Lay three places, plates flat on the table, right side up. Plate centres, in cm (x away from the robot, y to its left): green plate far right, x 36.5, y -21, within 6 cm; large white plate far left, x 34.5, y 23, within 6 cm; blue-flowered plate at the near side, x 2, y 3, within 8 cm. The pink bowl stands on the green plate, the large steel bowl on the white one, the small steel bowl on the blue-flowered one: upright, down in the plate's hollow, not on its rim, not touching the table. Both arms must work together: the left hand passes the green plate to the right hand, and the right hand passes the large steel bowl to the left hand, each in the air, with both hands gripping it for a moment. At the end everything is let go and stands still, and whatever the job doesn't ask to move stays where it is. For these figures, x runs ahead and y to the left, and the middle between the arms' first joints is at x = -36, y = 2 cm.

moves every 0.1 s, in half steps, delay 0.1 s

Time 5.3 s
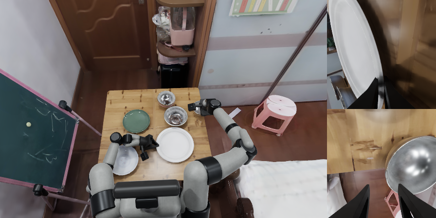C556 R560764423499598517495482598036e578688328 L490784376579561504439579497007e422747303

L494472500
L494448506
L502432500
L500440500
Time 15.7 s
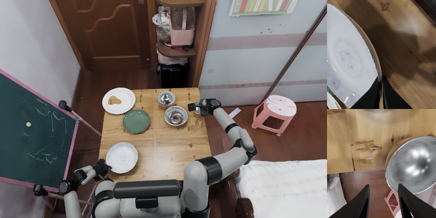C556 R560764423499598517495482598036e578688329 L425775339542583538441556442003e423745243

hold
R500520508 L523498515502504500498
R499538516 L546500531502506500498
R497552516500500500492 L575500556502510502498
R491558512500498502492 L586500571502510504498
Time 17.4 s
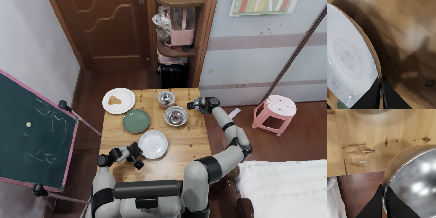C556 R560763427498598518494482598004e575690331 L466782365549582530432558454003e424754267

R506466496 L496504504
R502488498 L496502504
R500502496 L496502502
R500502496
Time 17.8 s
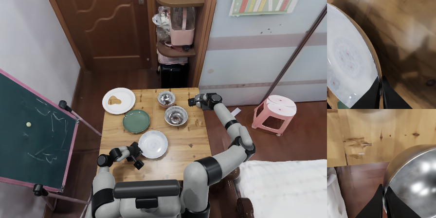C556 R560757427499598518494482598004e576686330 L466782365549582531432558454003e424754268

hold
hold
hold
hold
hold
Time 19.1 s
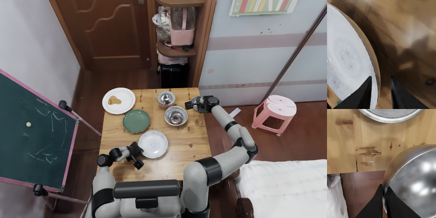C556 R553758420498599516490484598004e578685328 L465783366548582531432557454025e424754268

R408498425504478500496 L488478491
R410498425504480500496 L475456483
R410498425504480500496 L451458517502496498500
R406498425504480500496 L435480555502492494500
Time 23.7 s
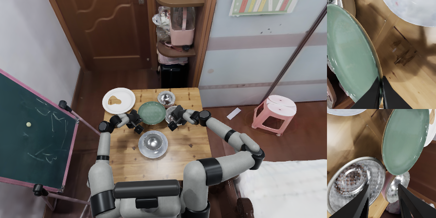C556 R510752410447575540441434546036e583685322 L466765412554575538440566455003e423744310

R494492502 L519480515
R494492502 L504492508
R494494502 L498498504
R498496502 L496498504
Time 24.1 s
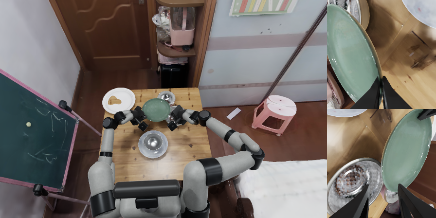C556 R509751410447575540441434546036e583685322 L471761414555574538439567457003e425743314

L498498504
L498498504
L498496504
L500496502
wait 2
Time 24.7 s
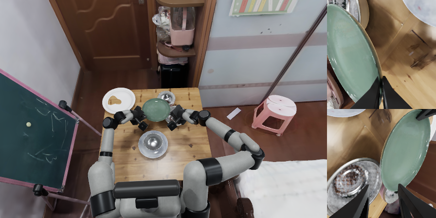C556 R509751410447575540441433545036e582685323 L471761415555575538439566456003e426743314

hold
R490516507500500502500
R479534513
R471548516500500504489
R471554514498500504489
R475542517498500502486
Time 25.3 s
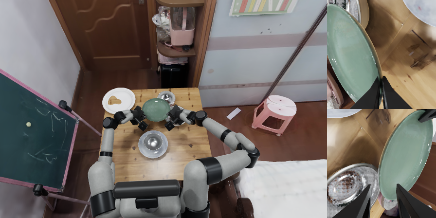C556 R505756413446573541441432544028e580690325 L471761415555575538439566456003e426743314

R477532515498500502493
R488520507498500502478
R496514500498500500482
R498506498498500500495
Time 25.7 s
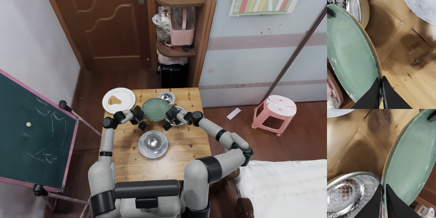C556 R501761415445573541442432545004e577694328 L470761415554575538440566456003e426743314

R496506498
R496504498
R496504498
R496504498
R496504498
R496502496
hold
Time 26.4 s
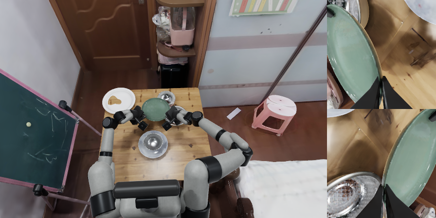C556 R501761416445573541442432545003e577695328 L470761415554575538439566456003e426743314

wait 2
L500500500500500500530
L500500500500500500530
L498500500500500500522
L492502502
L482486493
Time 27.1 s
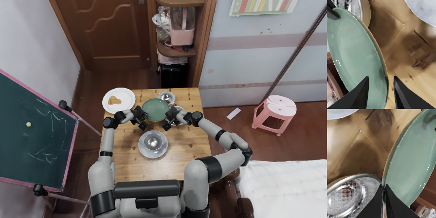C556 R501762415445574540442432545003e576695328 L471761415555574538440567457031e425742314

L473472485
R527492515500510500497 L469468476491502514505
R551488529500520498497 L475478473483506525505
R585478551498536498497 L491480475480510533508e442440529
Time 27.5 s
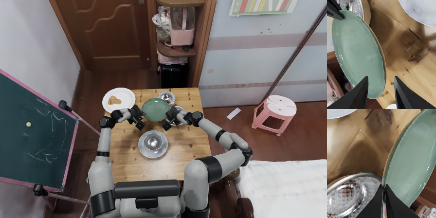C556 R503762416447574541444432547003e577694328 L468755411553578534436563456034e422740314

R605468564498544496497 L499480482480512537506e442424541
R614460572500548496497 L493488484480512539507
R616462572500548496497 L488488491482508533505
R619468568498548496497 L492496496489504517500e475448523
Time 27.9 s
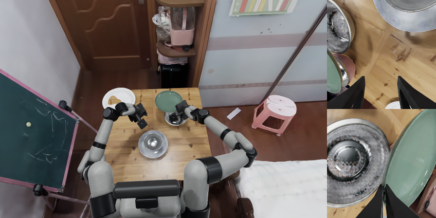C556 R521757427462576553458435563003e579691327 L469751407535592519419540456042e414729321

R619470566498548496497 L494500500496500506500e468454508
R599498559500540498497 L484504503
R581526550500534498497 L486504503
R537558528498520500497 L494506502e478468501
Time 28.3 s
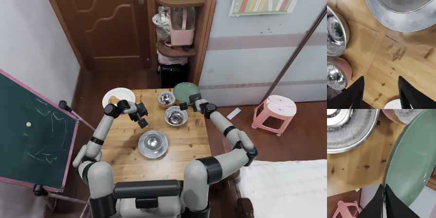C556 R544755439482577561478437574003e578691328 L469750406531594516417535457044e410722323

R511578511498508500497 L494506502e474458503
R502578506 L486500503
R500572506 L492498506
R498562508 L502504498e482462503
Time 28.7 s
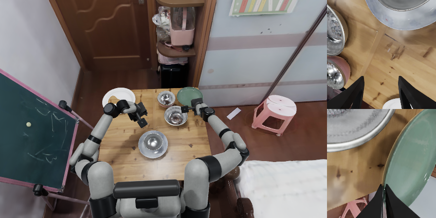C556 R548771441487579560482439577003e574699331 L468750407530594516417534456044e407717324

R496556508 L502506496e478454503
R496538506 L492498504
R496522506 L492494506
R498506506 L502504498
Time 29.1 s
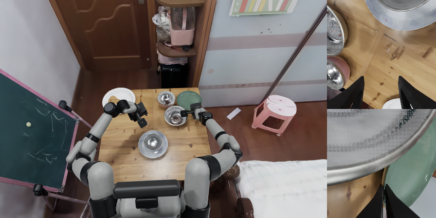C556 R547781441486579560482438577003e570705332 L468751407530594516417534456044e405713324

L502504496e490476501
Le492478502
L496496502
hold
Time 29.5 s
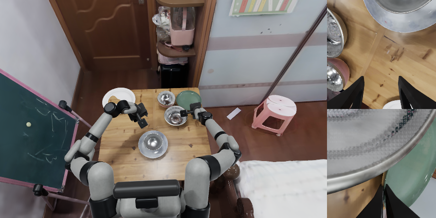C556 R547782442486578561482438576003e569706333 L468751406530594515417534456044e405711324

hold
hold
hold
hold
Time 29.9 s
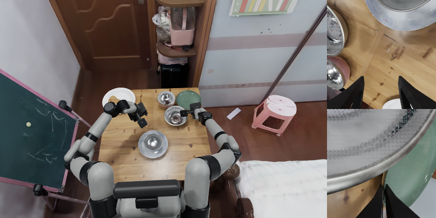C556 R547782442486578561483437576003e569706333 L468751407530594516417534456044e404711324

hold
hold
R502500500500500500526
R502500500500500500526
R502500498500500500520
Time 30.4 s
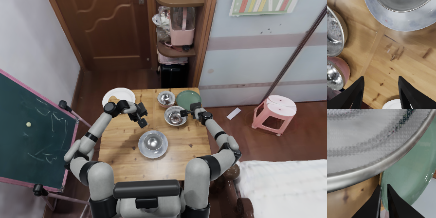C556 R547782442486578561483437576017e570706333 L468751407530594515417534456044e404710324

hold
R503484482
R506466468
R497456446492488496500
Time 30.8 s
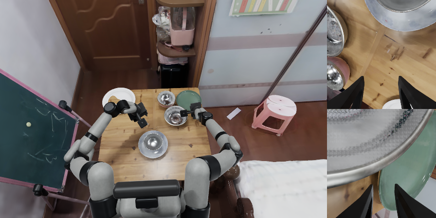C556 R546780440485578561482437576027e572704331 L468751407530594515417534456044e404710324

R490454431485476489500
R474460421479464487507
R464466418477460487507
R460468416475458485508
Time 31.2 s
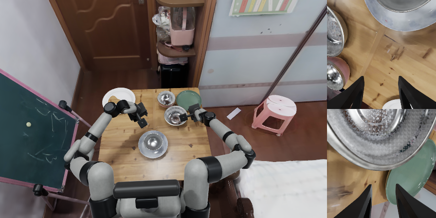C556 R541772427479584549464446576031e579694326 L468751407530594515417534456044e404710324

R458468416475458485505
R466470430479466489505
R473478442482472491500
R488492465488484493500
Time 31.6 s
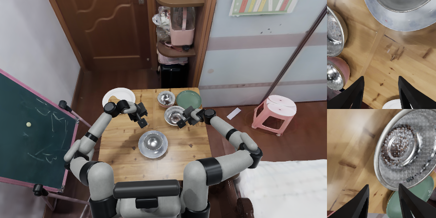C556 R533766412476592530440461570038e581686324 L468751407530594515417534456044e404710324

R497500482494496496500
R502502492
R500504492
R502502494
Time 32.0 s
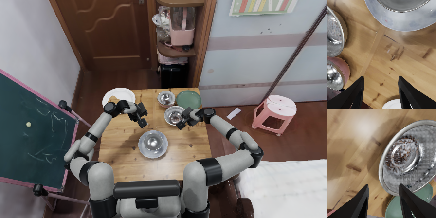C556 R531765410476593526436465568038e582684323 L468751407530594515417534456044e404710324

R502502494
R502500494
R502500498
hold
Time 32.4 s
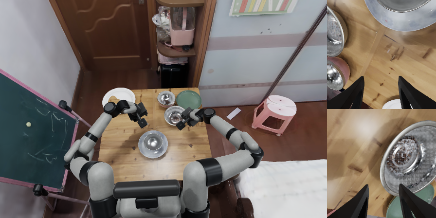C556 R532765409477594525436465569038e582684323 L468751407530594515417534456044e404710324

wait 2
R496522504
R491542510
R487558511500498502492
R483558515502498502492
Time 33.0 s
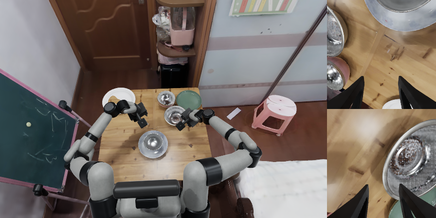C556 R532770410478594525436467569037e580686325 L468751407530594515417534456044e404710324

R483544515502498502488
R481532515502498502493
R487516511502498502472
R492506508502500502476
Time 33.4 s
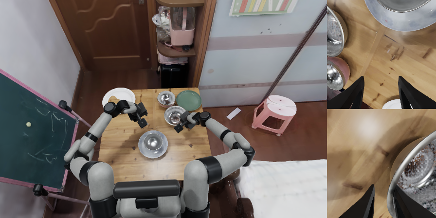C556 R530778411478594524436467569017e578692327 L468751407530594515417534456044e404710324

R496500506502500502490
R498502502500498502492
R498478502502498502493
R498454502502500502493
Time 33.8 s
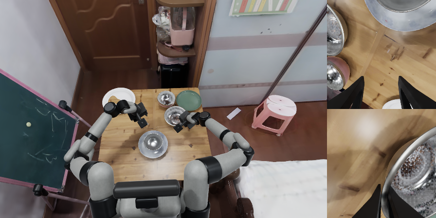C556 R529778412477594525436466569008e577692328 L468751407530594515417534456044e404710324

R462436500502482500493
R430430502502466498493
R394448496502452502493
R378460499502448502493
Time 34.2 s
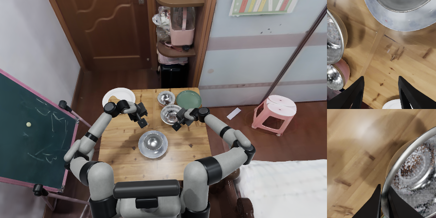C556 R521769411474594520426467559008e576689329 L468751407530594515417534456044e404710324

R402474501502456500493
R424478502502466502493
R462484506502482502493
R488490507502494500493
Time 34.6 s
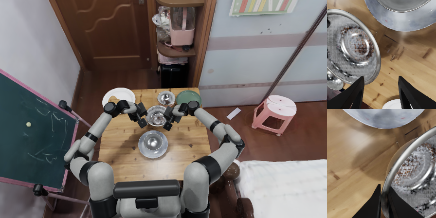C556 R503764410468594512414465537008e569691336 L468751407530594515417534456044e404710324

R500494506
R502494506
R502494506
R502494506
R500494504
R498496502
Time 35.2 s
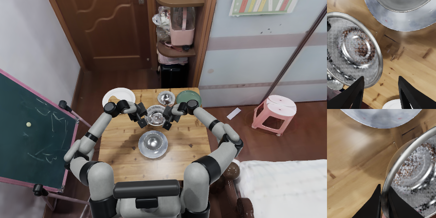C556 R502764410468594512413465535008e568692337 L468751407530594515417534456044e404710324

hold
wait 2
L506520502500500500495
L512540505498500502495
L518552507498500502489
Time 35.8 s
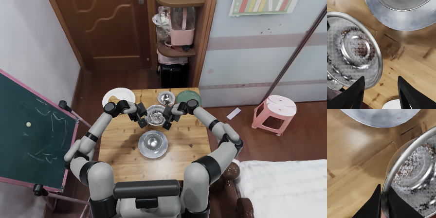C556 R502763410468594513413465535008e568692337 L468753407530594516417534455041e405711325

L522554503498500500493
L518546501500502500489e514510507
L516538501500502500493e512506505
L506520502500502502472
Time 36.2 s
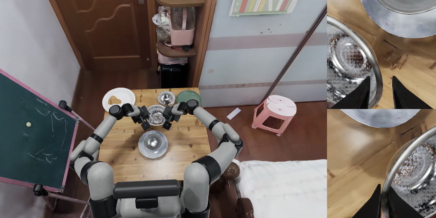C556 R502763410468594513413465535008e568692337 L471763408529594514417533454026e408714326

L504500506502502500477
L500500502502500500490
L498502502502500502493
L500500502502500502493
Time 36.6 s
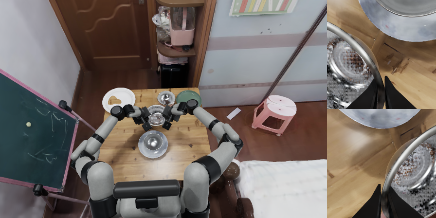C556 R502763410468594513413465535008e568692337 L472764408530594514417533455008e409714326

L498500502502500502493
hold
hold
hold
R500500498500500500531
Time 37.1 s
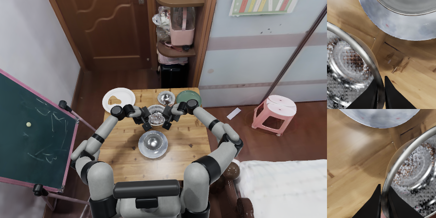C556 R502763410468594513413465535008e568692337 L472764408529594515417533455008e409714326

R500500498500500500531
R502500500500500500524
R502498500500500500505 L504502496
R508476496 L502502496
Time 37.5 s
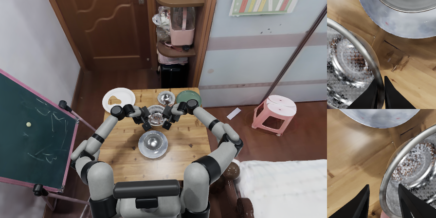C556 R502763410468594513413465535037e568691337 L472764409529595516417533455008e409714326

R516454493 L502500498
R518450507496516504500 L477504515500486498493
R515466519489530509500 L456508530500472498493
R508492530483542513500 L427512546502458498493
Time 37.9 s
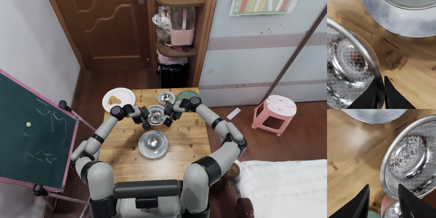C556 R504756411466593513417464542037e570688335 L470764410528594517420533450008e409715326

R502506538483548515500 L419514554504452498493
R500516540481550515500 L413516557504448498493
R490520534479546517500 L413518555504448498493
R490516538481546517500 L413518555504448498493
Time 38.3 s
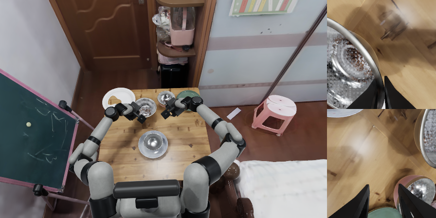C556 R505756419462591514439463570037e569690336 L453766421522593528442536427008e407717324

R490516540481548517500 L415518556502450498493
R490516538481548517500 L421516556504450496493
R488516537481548517500 L423512558504448498493
R488514539481548517500 L423512558504448498493
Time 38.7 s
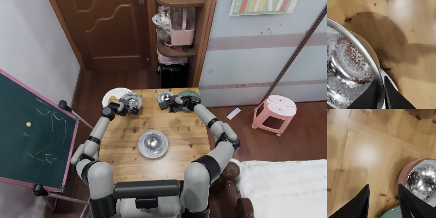C556 R505759427457589517471469591037e565694339 L435770432510593536473537411008e410718325

R488514541483548519500 L425516558504450498493
R488514539483548519500 L443514551506464498493
R488516537483548517500 L466522540506476498493
R486514535485542515500 L491524524504488498493
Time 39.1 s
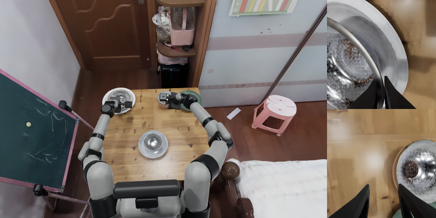C556 R505761435454586521508480598037e559698342 L420776441499592539502539408008e417718331

R484512531487536515500 L503518510
R487508517491520510500 L506506506
R492508504496506504500 L502504502
R494504498
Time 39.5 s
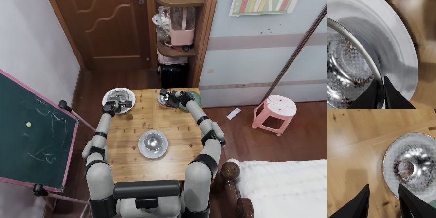C556 R503762440453584525528488595037e553700345 L420779443499592540506540409008e420718333

hold
hold
hold
R490522507 L500502500500500500523
R481540515 L500502500500500500523
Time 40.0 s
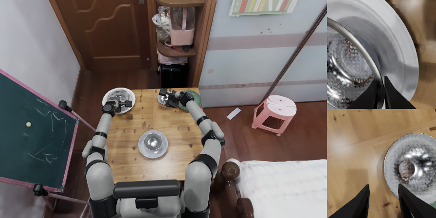C556 R503763441452584525529488595037e552700345 L420779443498592540505540409010e420717333

R471550514500498500491 L500500500500500500519
R463548512500498502492 L500496500
R465536510502498502488 L501474490
R470530506502498500494 L501450478
